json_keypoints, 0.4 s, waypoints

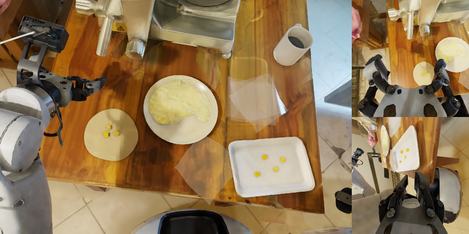R 186 -273 75, 55 61 -57, -10 -64 -77, 16. L 451 346 184, 77 -20 -60, -27 -96 -2, 120. Camera 151 197 698, 36 -12 -93, -4 -99 11
{"right": {"points": [120.0, -345.6, 143.6, 187.7, -261.2, 88.7, 184.2, -284.3, 60.9]}, "left": {"points": [358.0, 370.4, 256.8, 431.8, 278.6, 183.0, 469.3, 413.6, 185.7]}}

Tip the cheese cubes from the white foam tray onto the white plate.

{"right": {"points": [132.3, -340.8, 111.9, 203.6, -258.9, 57.8, 192.4, -276.1, 28.7]}}
